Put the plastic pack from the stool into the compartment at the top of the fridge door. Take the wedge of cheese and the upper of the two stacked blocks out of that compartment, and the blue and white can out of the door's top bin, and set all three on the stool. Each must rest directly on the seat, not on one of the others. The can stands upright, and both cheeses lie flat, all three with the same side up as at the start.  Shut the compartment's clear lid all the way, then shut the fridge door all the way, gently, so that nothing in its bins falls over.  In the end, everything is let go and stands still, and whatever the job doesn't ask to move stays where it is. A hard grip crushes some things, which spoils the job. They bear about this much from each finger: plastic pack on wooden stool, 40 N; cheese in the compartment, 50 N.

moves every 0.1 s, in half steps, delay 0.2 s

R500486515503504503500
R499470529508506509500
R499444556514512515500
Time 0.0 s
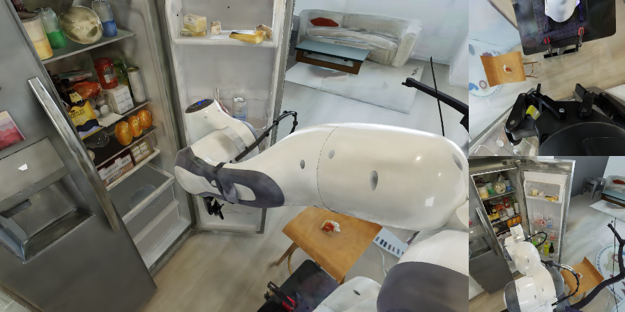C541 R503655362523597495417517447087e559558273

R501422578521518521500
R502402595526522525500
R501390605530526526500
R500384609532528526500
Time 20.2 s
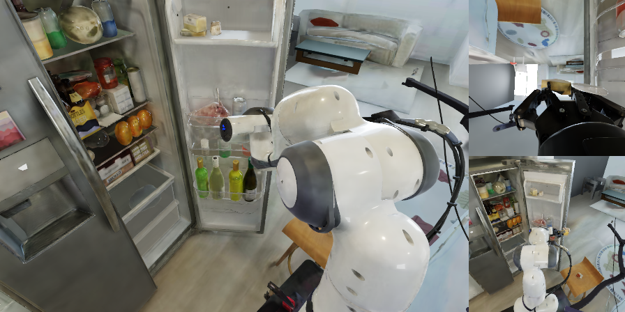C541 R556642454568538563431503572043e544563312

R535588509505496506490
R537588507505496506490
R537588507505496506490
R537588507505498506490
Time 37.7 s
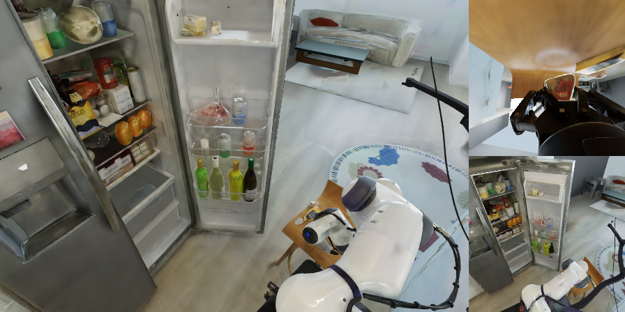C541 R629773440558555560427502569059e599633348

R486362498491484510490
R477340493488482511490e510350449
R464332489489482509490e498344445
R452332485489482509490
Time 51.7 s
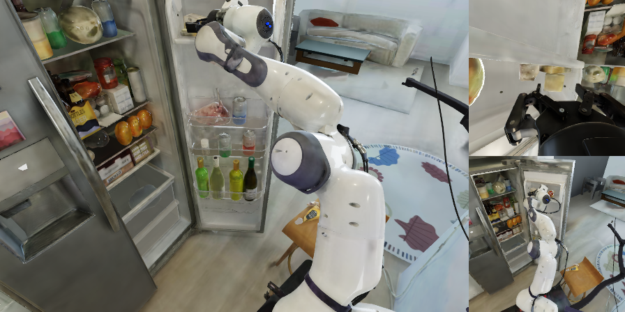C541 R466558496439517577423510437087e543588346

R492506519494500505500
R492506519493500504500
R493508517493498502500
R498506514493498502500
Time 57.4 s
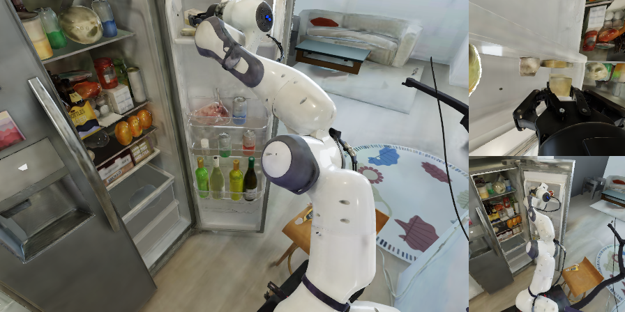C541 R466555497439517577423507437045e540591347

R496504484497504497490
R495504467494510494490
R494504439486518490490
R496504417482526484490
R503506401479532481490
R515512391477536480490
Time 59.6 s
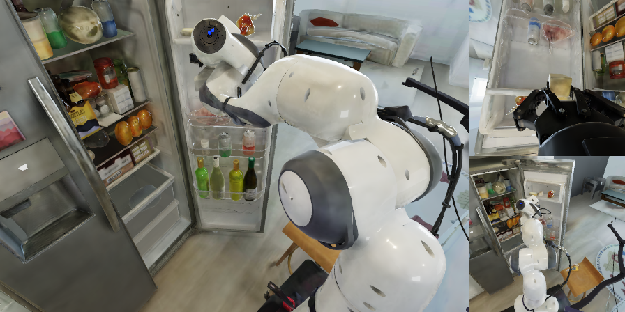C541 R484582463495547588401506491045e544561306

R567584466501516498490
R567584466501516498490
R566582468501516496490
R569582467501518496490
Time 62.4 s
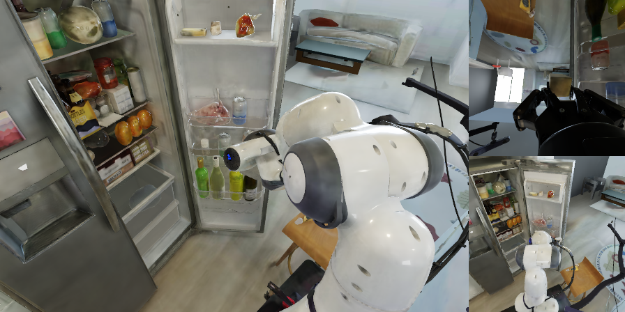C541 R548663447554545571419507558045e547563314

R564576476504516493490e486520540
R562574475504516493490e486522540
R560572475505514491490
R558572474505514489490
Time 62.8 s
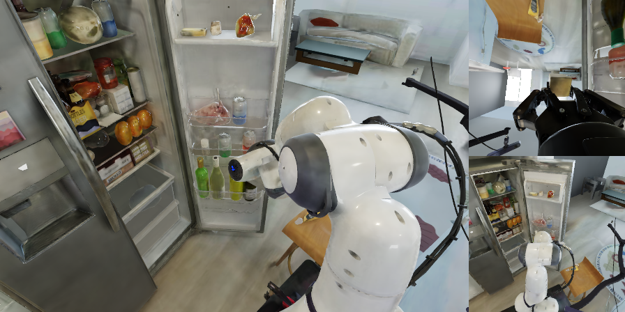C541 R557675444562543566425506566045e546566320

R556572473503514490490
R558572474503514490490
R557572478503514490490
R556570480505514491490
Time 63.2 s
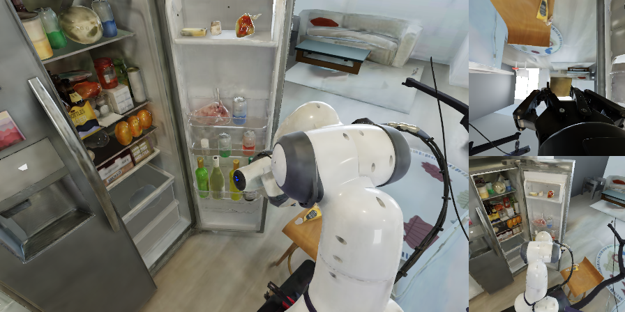C541 R567686441569541560432507573045e545570326

R557570484505514489490
R559572487505514489490
R559574487503514490490
R559576487503514490490
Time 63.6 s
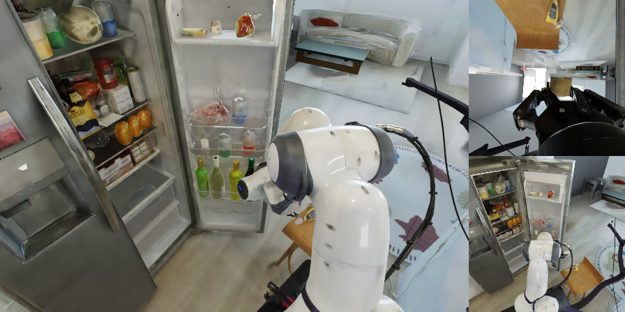C541 R576696436576538553440507580045e544575333

R561576485503514490490
R562576483502516492490
R560578483502516492490
R558582482500516492490
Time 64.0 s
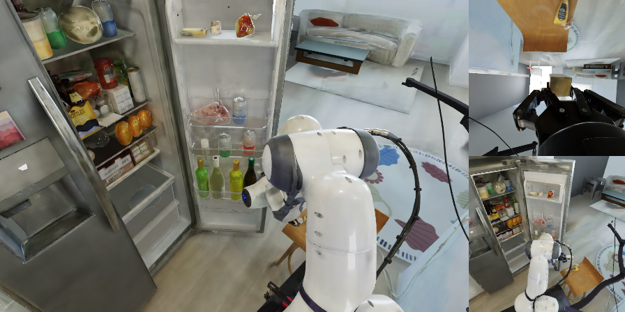C541 R585707434581535547447508585045e543583341

R556582482500516492490
R551588482500516492490
R549590484500516494490
R545592484500516494490
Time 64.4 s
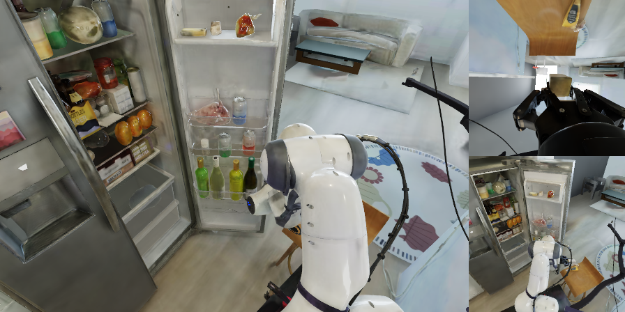C541 R593718431585532541454508589045e543592348

R542594486500516494490
R540596485500514492490e519594546
R536596486500514492490e521596542
R531602487502512494490
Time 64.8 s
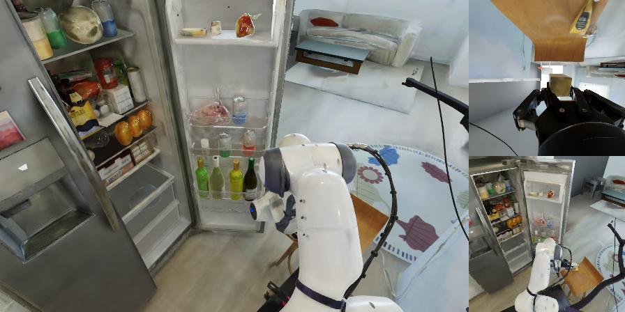C541 R599731429589530535461509592045e544603355

R525604487501512496490
R521604488499512496490
R516604488499512496490
R511606491499510496490
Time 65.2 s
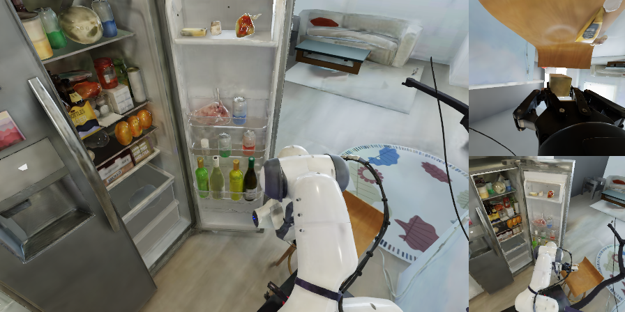C541 R604745428591528530466509594045e545617360

R511606491499510496490
R509608490500510494490
R507606490500508494490
R505600491499508496490
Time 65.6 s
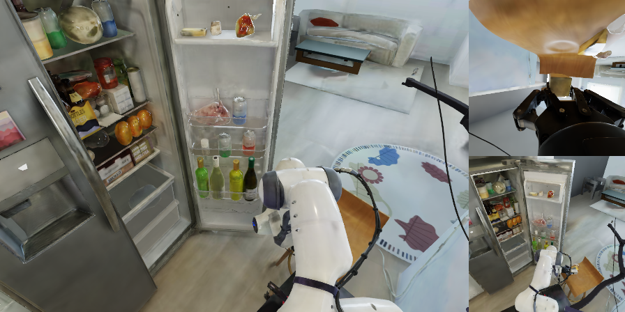C541 R606759427593526527470509595045e546631363

R503580490499508498490
R503568490499508498490
R502556492499506498490
R503550490497506497490
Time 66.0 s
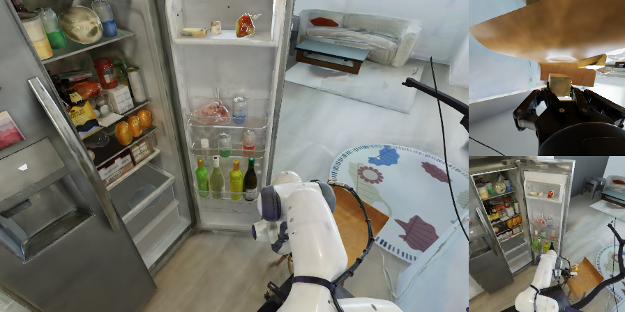C541 R607772427594525525472508596045e546645363

R504544489497506497490
R504538487495506496490e523546493
R502528486494506498490e525534495
R504526487494504498490
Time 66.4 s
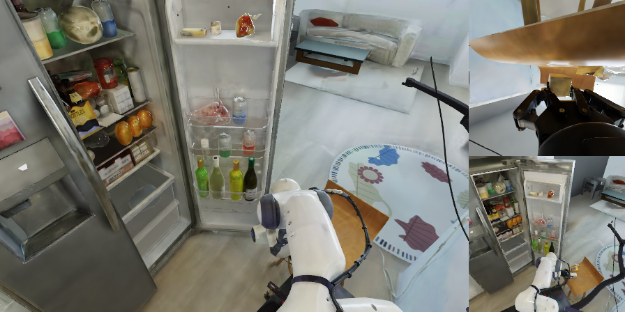C541 R607778428594524525473507596045e546652362

R503524490494502498490
R502524492492500498490
R502526492492500498490
R500522492492500498490
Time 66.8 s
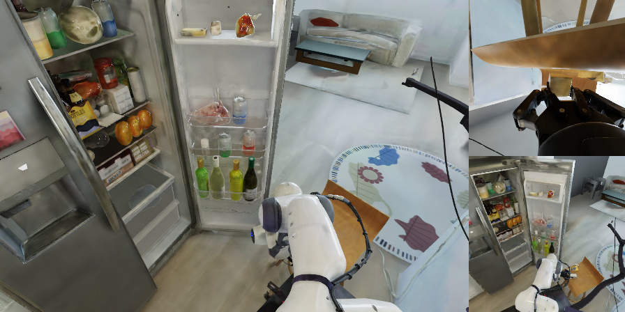C541 R607781427594524523475506597045e548656362

R500516492492500498490
R502512492492500498490
R502508492492500498490
R503506490492500498490
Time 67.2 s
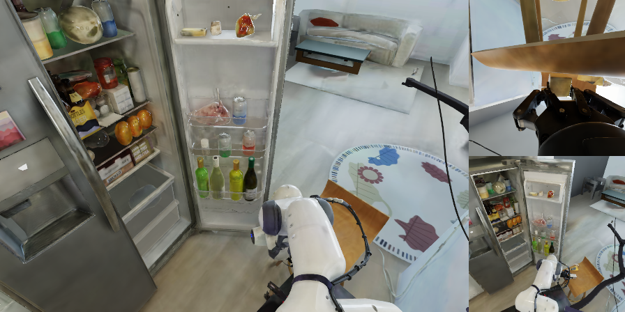C541 R607783427594524523475506597045e548659361

R502506488492500498490
R501506490494500498490
R500504494
hold
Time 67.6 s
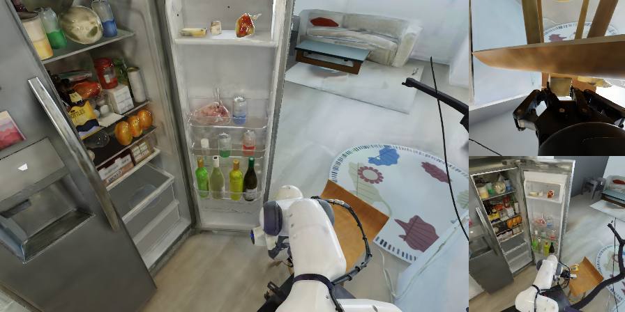C541 R607784427595524522475508597045e548660361

hold
hold
hold
hold
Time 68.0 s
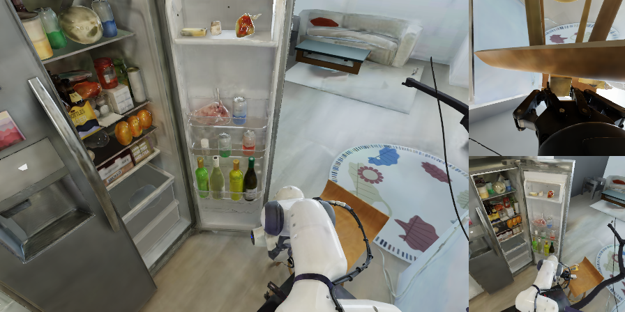C541 R607784426595524522475509596045e549660361

hold
R500498500500500500540
R500498500500500500540
R500498500500500500540
R500498500500500500535
R494480498500500500527
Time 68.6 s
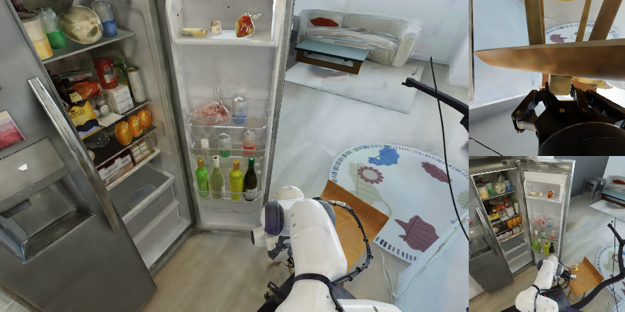C541 R607784426595523522476509597056e549660361

R490462497500500500518
R483426495500500500510
R476396490
R469370486
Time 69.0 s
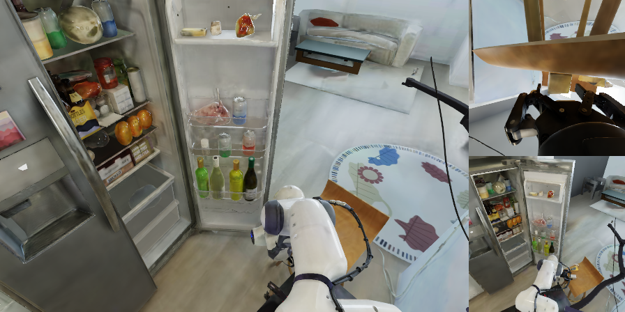C541 R607782427595522522476509597087e549658361

R466356481499498504500
R462348474
R459346469498496506500
R454344467498494506500
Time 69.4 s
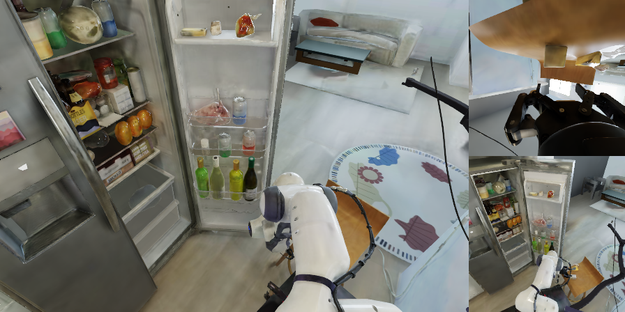C541 R603766430595521523474509596087e548644363

R447342467500490506500
R438342470500486506500
R432342477500482506500
R428344484500478508500
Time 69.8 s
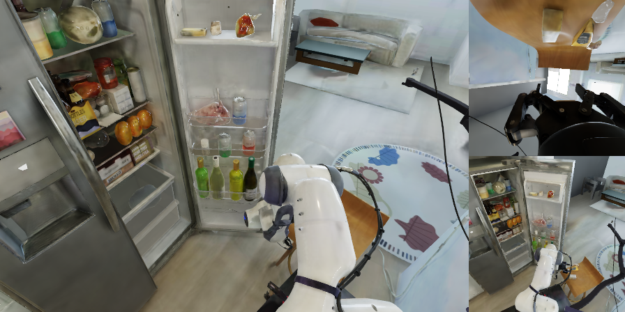C541 R596745431594522527470508595087e545622361

R424346487498476508500
R426348490497476510500
R425352492497474510500
R425358494496474511500
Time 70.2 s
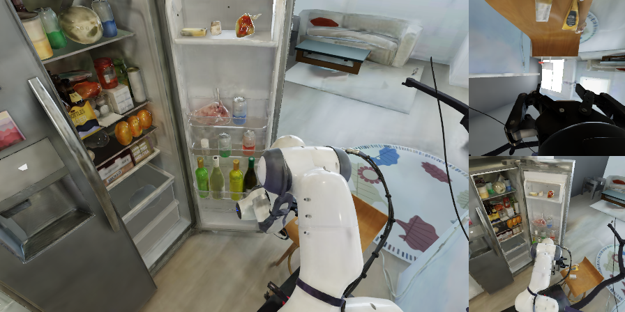C541 R585723433590523536461507592087e543602354

R425360494496472511500
R425362494496472511500
R425362494496472511500
R425362494496472511500
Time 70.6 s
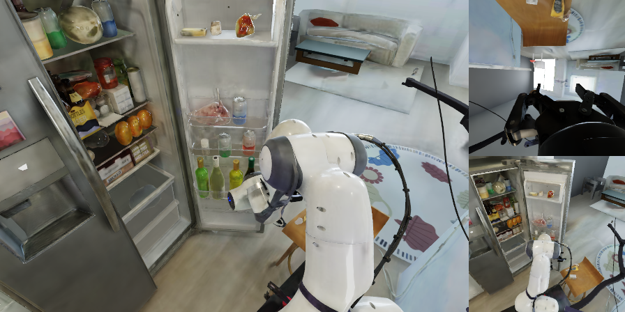C541 R573701436585525547450506586087e542585343

R424364495496472511500
R425364498496472511500
R427364499496472511500
R429364499495474509500
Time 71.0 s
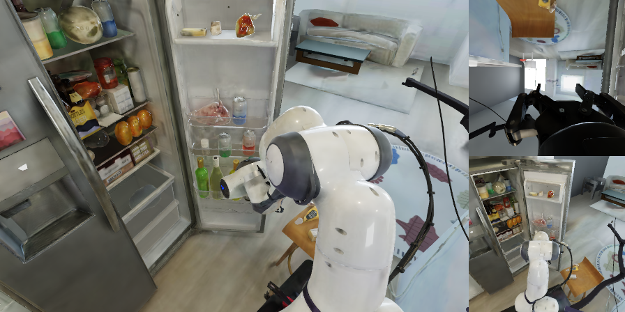C541 R561680439577527558439504579087e543572329

R432364498495474509500
R434366498495476509500
R435368499495476511500
R437368501495476511500
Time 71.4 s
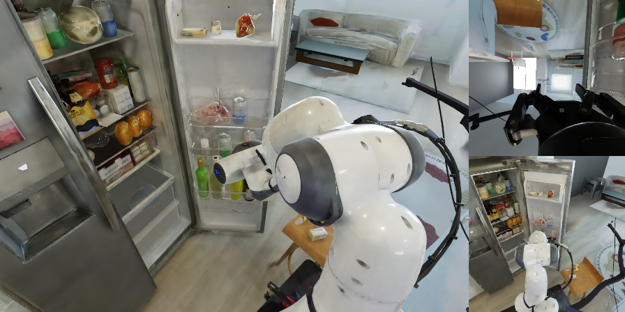C541 R550658443568528568428503570087e544564314

R438366506495476509500
R438364512495476509500
R436364516497476510500
R437364520497476510500
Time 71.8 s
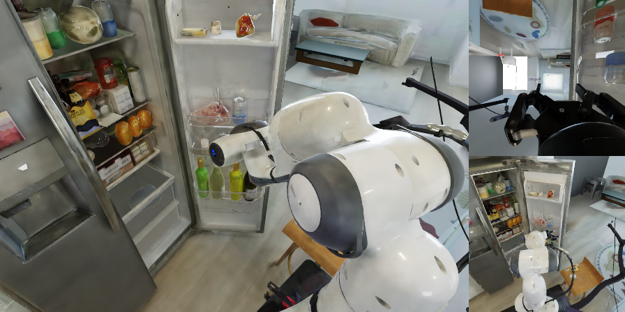C541 R541636445559529576420503561087e546559301

R440364524497476510500
R444364527497476510500
R446362532497476510500
R450362535498476508500
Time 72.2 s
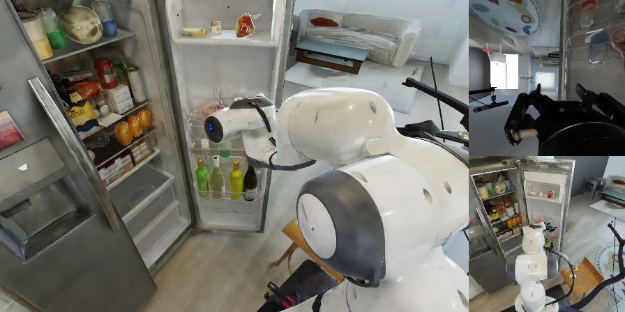C541 R532613448550529582414503551087e547558294

R453360536498476508500
R453360538498474508500
R454358540498474508500
R454354542500474506500
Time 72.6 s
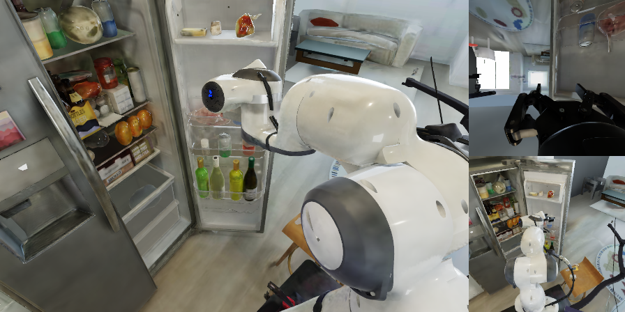C541 R525591453541529587409503542087e548557291

R451352544500474506500
R450354547502474507500
R448356553502474507500
R446356559502472507500
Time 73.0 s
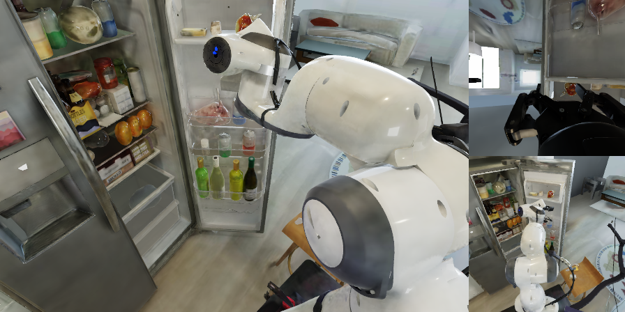C541 R520568456531529590405503532087e549557291

R446354561503472505500
R447360570505472506500
R451366579506474506500
R459394594507478504500
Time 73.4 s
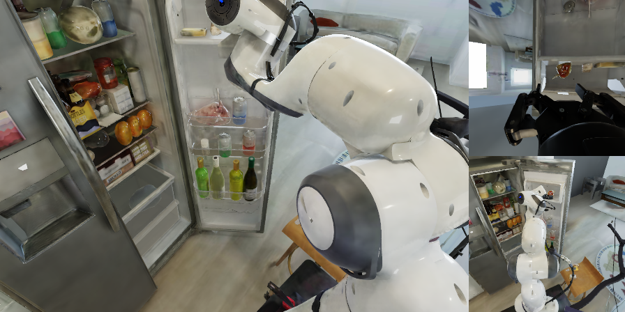C541 R515547461521529593402503521087e548558297

R465418606509480505500
R475450616509484505500
R479468615511486505500
R485478596511490505500
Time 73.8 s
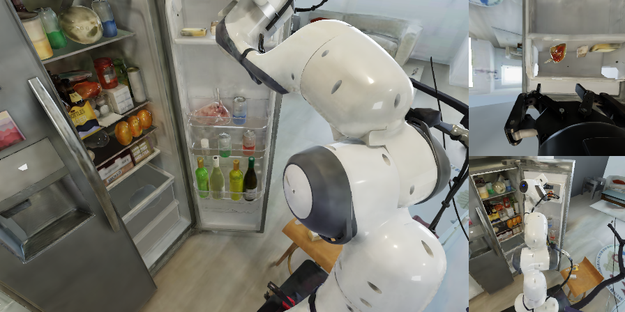C541 R511532470512528595401503512087e545562309

R489482582511492505500
R491482569511492505500
R491482558511492505500
R491482550510492507500
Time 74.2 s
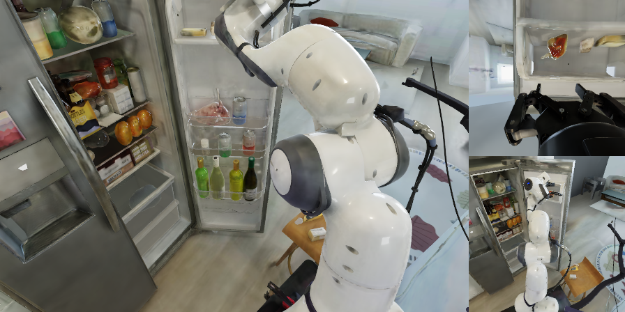C541 R510532482510526596400503509087e543568322

R491484543508492507500
R490484532508494507500
R489486528506494506500
R490488526506494506500
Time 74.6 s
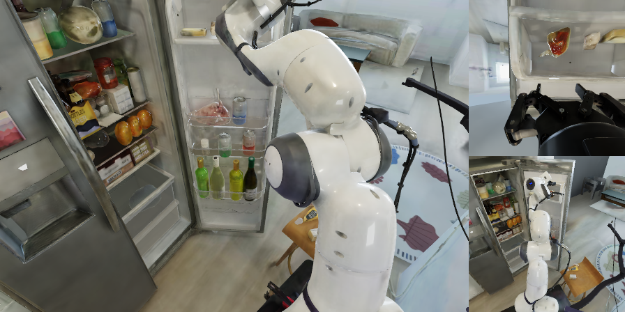C541 R510532488509525597400503508087e542573329

R488490526506494506500
R487492527506494506500
R487492523505494506500
R486492517505494506500
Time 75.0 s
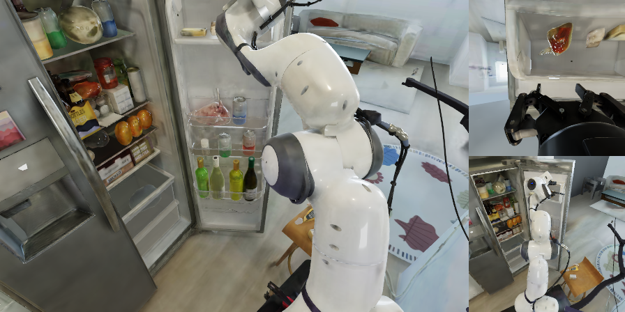C541 R511531491509523597400503508087e541575333

R488492511505494506500
R488492507503494505500
R488490505503494505500
R488492505503494505500
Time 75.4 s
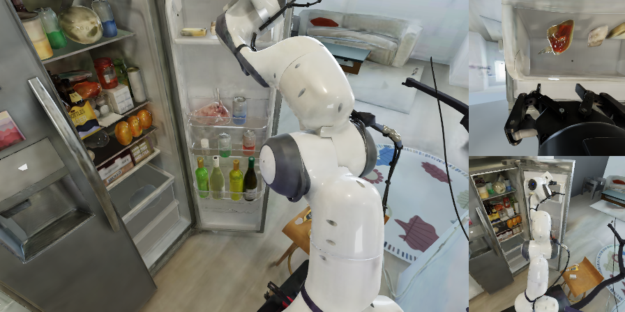C541 R511531493508522597400502508087e540578335

R490494505503496505500
R493496504
R493498504
R495498503
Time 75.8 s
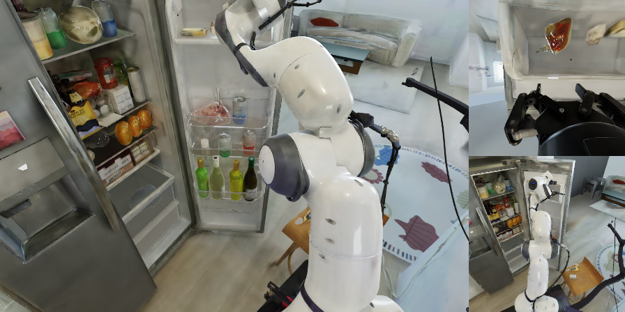C541 R510531494506522597400501506087e540579336

hold
hold
hold
hold
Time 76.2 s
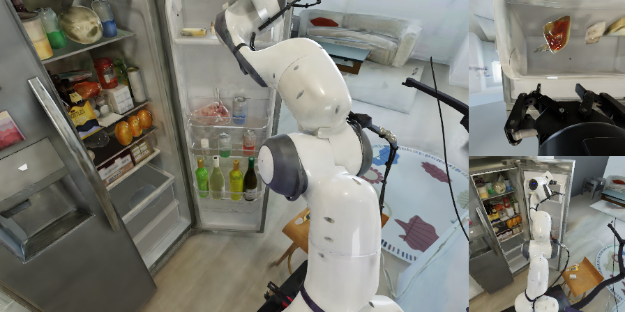C541 R509530494505521598400500506087e540579337

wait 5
R500514492
R500528485
R502542473498504499500
R508548461496506501500
R514550448492508500500
R514558440487506500500
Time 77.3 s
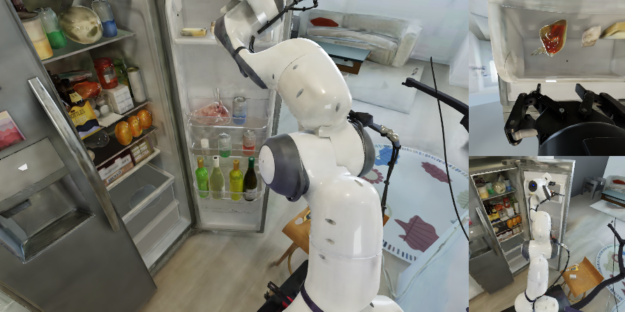C541 R507533494504521598400500504087e540578335

R514568440487506500500
R514576441487506500500
R516580448487506500500
R517582453487506500500
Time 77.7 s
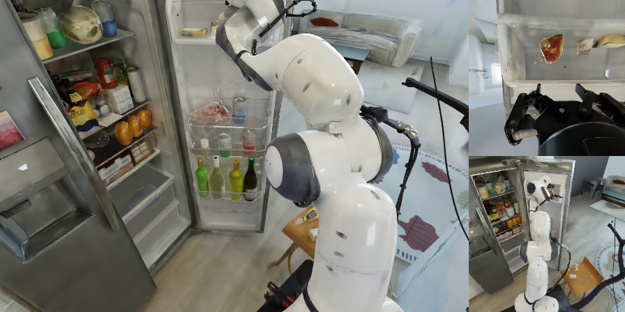C541 R506538489505524597400500505087e542571328

R517582457487504500500
R518578462489504501500
R518578464489504503500
R519580464491504503500
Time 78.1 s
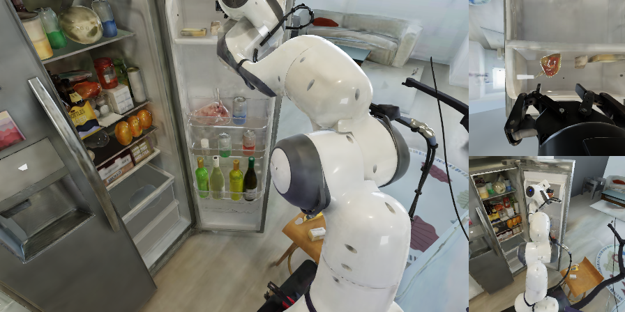C541 R506549485505531595400501505087e543568322

R517584453489506503500
R516588442485508502500
R516584436485508502500
R514586433485508502500
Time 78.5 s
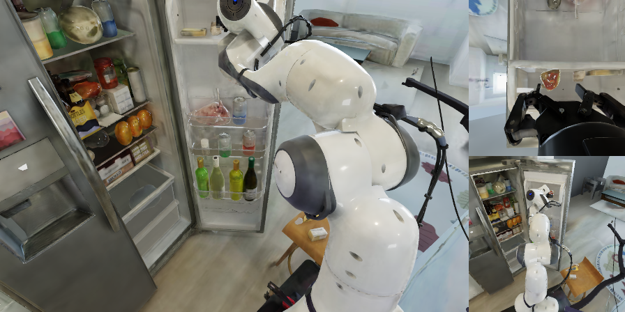C541 R506560483505537593400500506087e544566318

R512592433485508502500
R511592436485508502500
R510596449485506502500
R510598461487506502500
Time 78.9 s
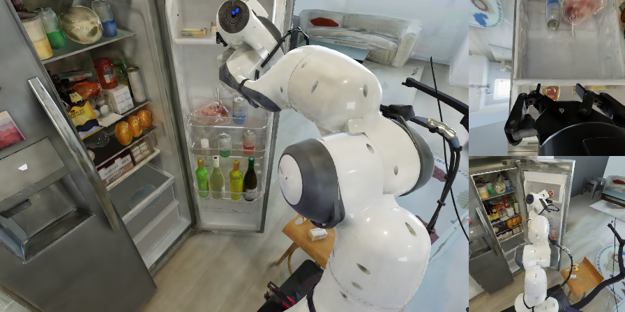C541 R506573478506544589400500507087e545563314

R509594471489504501500
R508596481491502501500
R507594490
R509592499497500503500
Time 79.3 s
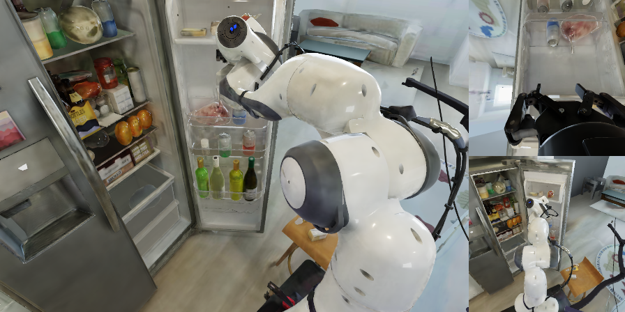C541 R505587474507551586400501508087e545563312

R508594507497500503500
R509596511495500503500
R507592511
R507592512498500501500
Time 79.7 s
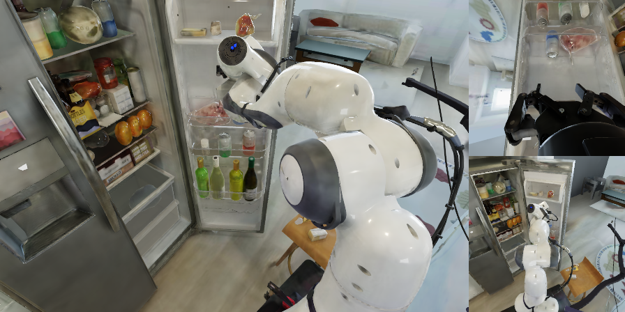C541 R505601475506554584400501506087e545564314

R505590512498498501500
R505582510497498503500
R506562506
R507550504499500502500
